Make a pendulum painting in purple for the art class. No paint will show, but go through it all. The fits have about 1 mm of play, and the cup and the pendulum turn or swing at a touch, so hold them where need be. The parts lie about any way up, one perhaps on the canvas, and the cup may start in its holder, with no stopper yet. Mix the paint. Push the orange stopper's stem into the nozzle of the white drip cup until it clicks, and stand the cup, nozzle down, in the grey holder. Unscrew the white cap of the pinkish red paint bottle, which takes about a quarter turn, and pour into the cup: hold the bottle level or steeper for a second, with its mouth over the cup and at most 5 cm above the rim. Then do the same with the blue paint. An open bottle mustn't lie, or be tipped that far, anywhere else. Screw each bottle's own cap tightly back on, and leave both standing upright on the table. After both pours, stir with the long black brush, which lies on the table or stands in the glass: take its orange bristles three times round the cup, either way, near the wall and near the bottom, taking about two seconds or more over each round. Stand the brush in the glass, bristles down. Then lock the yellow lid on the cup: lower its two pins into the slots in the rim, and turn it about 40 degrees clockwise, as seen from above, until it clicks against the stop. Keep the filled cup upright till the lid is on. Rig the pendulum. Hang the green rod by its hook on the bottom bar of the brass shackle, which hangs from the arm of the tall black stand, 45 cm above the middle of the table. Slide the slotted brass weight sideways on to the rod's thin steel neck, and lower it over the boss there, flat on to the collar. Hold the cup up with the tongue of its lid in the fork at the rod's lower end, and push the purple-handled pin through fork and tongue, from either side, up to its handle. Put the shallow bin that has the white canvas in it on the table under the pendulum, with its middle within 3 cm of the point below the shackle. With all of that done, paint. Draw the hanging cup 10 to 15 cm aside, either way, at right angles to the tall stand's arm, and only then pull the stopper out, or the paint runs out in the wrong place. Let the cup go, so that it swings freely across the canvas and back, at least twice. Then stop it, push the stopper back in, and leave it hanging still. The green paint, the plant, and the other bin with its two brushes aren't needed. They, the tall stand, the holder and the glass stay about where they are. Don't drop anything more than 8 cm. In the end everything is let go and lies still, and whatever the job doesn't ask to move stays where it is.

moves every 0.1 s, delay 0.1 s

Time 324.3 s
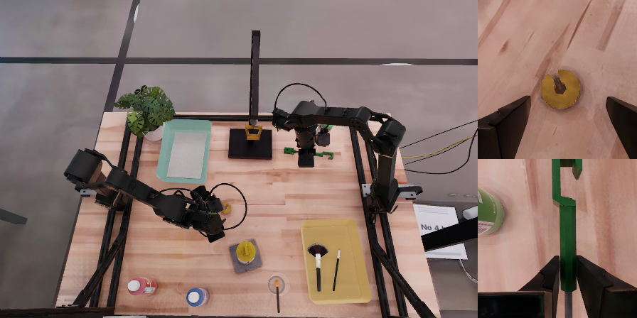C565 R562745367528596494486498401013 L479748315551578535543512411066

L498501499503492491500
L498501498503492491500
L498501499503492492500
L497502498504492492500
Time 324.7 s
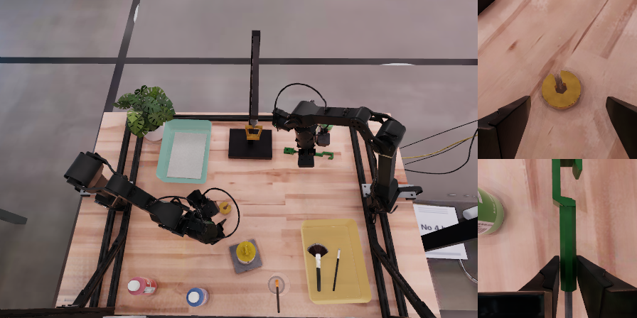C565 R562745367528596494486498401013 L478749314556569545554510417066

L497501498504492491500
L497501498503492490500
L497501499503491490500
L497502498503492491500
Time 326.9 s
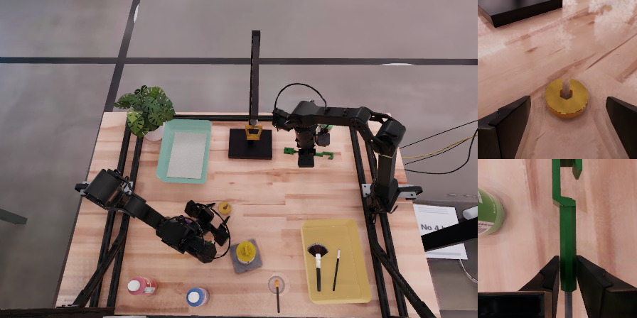C565 R562745367528596494486498401013 L480752316559549564574500432066

L503503504
L502503503
L502503503
L501502502
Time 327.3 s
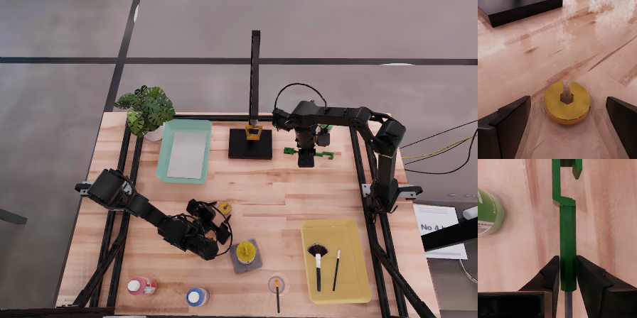C565 R562745367528596494486498401013 L481753317559549564574500432066

L501502502
L502503502
L502503502500500499500
L502502502
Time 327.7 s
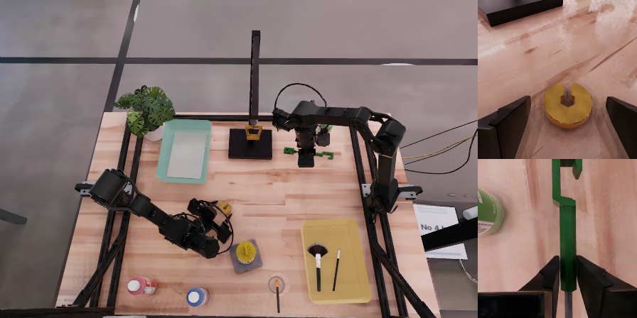C565 R562745367528596494486498401013 L482754318559549564574499432066

L502502503
L502502503
L503502503
L502502503
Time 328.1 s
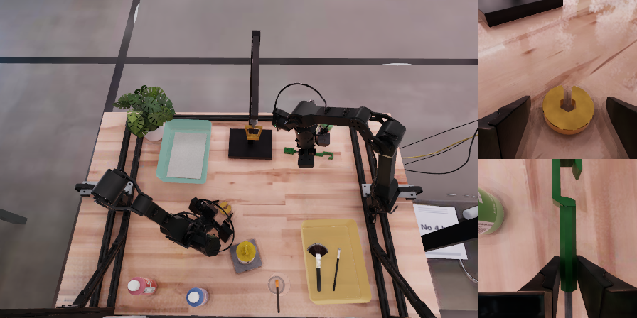C565 R562745367528596494486498401013 L483755319559548564574499433066

L502503502
hold
hold
hold
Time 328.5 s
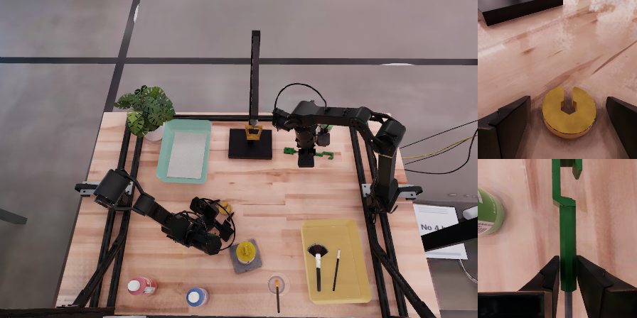C565 R562745367528596494486498401013 L484755320559548564574499433066

hold
hold
L499500500500500500465
L500499500500500500465
L500500500500501500477
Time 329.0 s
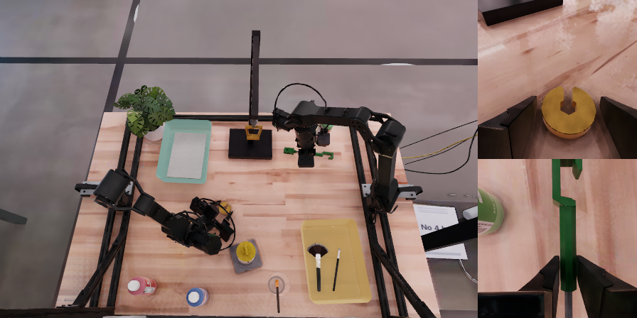C565 R562745367528596494486498401013 L484755320559548564574499432044

L499500501500500500488
L499500501500500501488
L500500499500500500488
L500494500
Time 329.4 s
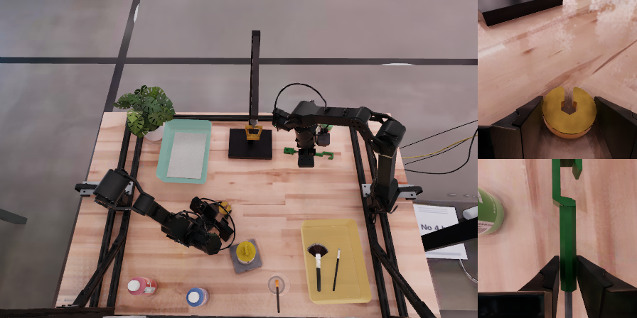C565 R562745367528596494486498401013 L484755320559549564574500432044

L500488500
L500485500
L501484500
L500484500
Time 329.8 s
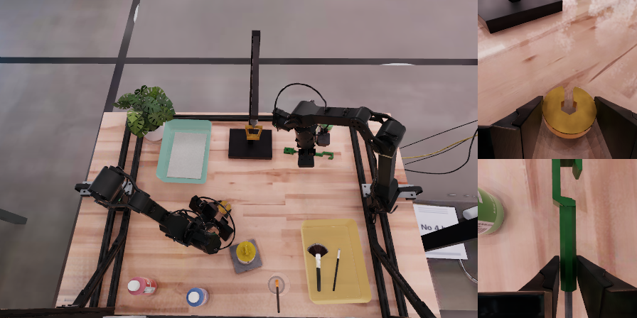C565 R562745367528596494486498401013 L484751320560548564573499432044

L500484500
L500486501
L500492500
L500497500
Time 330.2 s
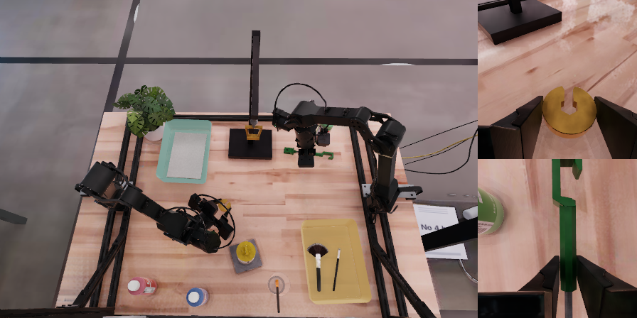C565 R562745367528596494486498401013 L484746320560548564574499432044

hold
hold
L506487497500501499490
L519455489501505497490
L529414482503509495490
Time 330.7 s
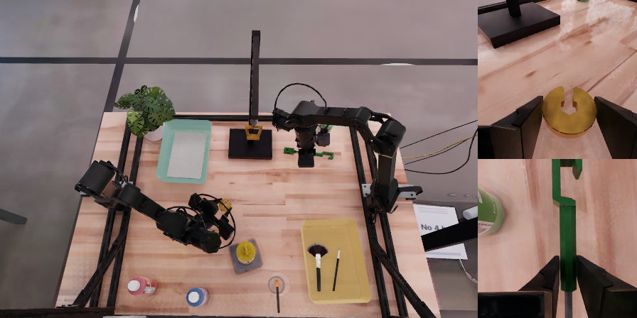C565 R562745367528596494486498401013 L487739318562547563572498430044

L525382483506511493490
L510371489507511493490
L495384497506509494490
L490422501504506496490
